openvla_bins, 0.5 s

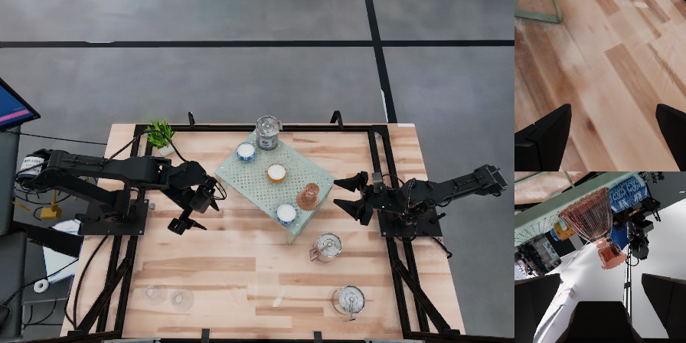R 229 58 887, -98 -19 11, -20 58 -79, 80. L -139 134 905, 54 61 58, -49 79 -38, 61. Camera 1056, 0 -43 -90

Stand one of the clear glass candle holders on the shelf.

128 128 128 128 128 128 255 71 181 126 122 172 207 193
